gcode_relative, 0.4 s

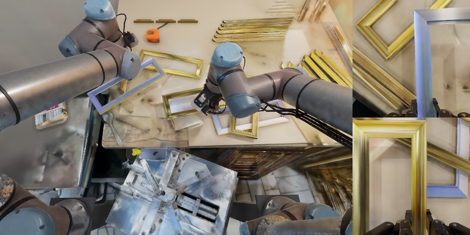R 415 -139 69, -1 0 -100, -98 -20 1, 24. L 568 213 87, 0 0 -100, -82 -58 0, 24. Camera 82 5 750, 39 -1 -92, -1 -100 1

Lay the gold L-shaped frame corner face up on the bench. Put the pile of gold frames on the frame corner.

T1 G91 G1 X2.6 Y25.7 Z-10.9 A0.1 B0.3 C7.2 S0.1
T2 G91 G1 X-19.2 Y26.2 Z2.0 A-0.4 B-0.3 C-1.7 S0.0
